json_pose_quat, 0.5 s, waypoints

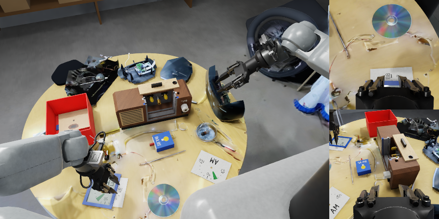R 527 -214 225, 22 66 -72, 96 -29 3, 47. L 339 260 38, -16 -30 -94, -88 47 0, 33. Camera -6 195 891, 58 -20 -79, -33 -94 0
{"right": {"position": [0.527, -0.214, 0.225], "rotation": [0.212, -0.740, -0.558, -0.311], "gripper": 0.047}, "left": {"position": [0.339, 0.260, 0.038], "rotation": [0.149, 0.505, -0.845, 0.091], "gripper": 0.033}}

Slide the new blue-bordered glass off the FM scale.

{"right": {"gripper": 0.046}, "left": {"position": [0.338, 0.260, 0.021], "rotation": [0.149, 0.506, -0.845, 0.091], "gripper": 0.050}}
